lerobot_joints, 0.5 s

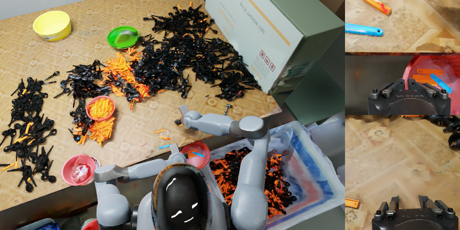R joints 20 69 -88 72 112 -22 23, 626 -15 14, 44 25 -86, 48 -87 0, 41. L joints 23 -67 52 -96 -110 -7 -69, 403 -33 -61, 38 -12 -91, 25 -94 23, 8. Camera -40 9 1293, 48 1 -87, -2 -100 -2
{"right_j1.pos": 20.3, "right_j2.pos": 69.5, "right_j3.pos": -87.7, "right_j4.pos": 72.1, "right_j5.pos": 112.4, "right_j6.pos": -21.8, "right_j7.pos": 22.9, "right_grip.pos": 39, "left_j1.pos": 22.9, "left_j2.pos": -67.3, "left_j3.pos": 52.0, "left_j4.pos": -96.1, "left_j5.pos": -110.5, "left_j6.pos": -6.5, "left_j7.pos": -69.0, "left_grip.pos": 7}

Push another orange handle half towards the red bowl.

{"right_j1.pos": 20.5, "right_j2.pos": 62.6, "right_j3.pos": -89.2, "right_j4.pos": 83.5, "right_j5.pos": 111.0, "right_j6.pos": -18.0, "right_j7.pos": 27.1, "right_grip.pos": 39, "left_j1.pos": 22.9, "left_j2.pos": -67.3, "left_j3.pos": 52.0, "left_j4.pos": -96.1, "left_j5.pos": -110.5, "left_j6.pos": -6.5, "left_j7.pos": -69.0, "left_grip.pos": 0}
